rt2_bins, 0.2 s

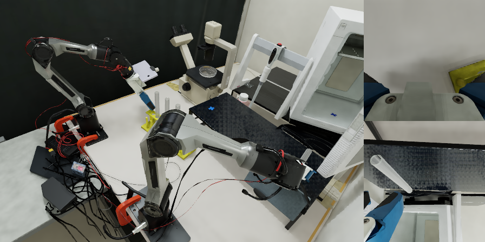R 380 -499 215, 74 3 -67, -4 100 0, 41. L 287 209 70, 50 -18 -85, -21 -97 8, 142. Camera -196 -567 761, 51 54 -67, 77 -63 7

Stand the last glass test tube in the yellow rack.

0 132 128 116 128 133 137 180 129 128 128 128 128 128 0
